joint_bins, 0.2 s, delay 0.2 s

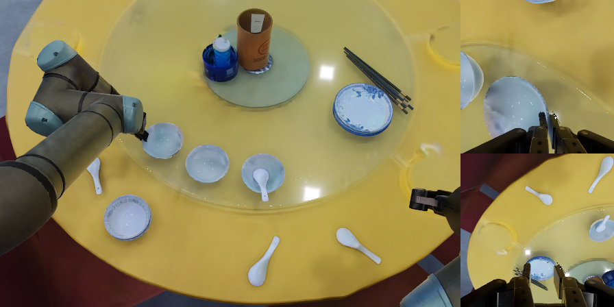R joints 45 -127 111 -96 -69 -41, 380 -302 421, 50 2 -87, -3 100 0, 30. L joints 94 -67 103 -125 -116 5, 575 306 86, 1 -44 -90, 0 90 -44, 7. Camera 84 -37 1003, 47 10 -88, 21 -98 0

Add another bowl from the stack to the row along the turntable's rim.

128 128 128 128 128 128 87 128 128 128 128 128 128 88
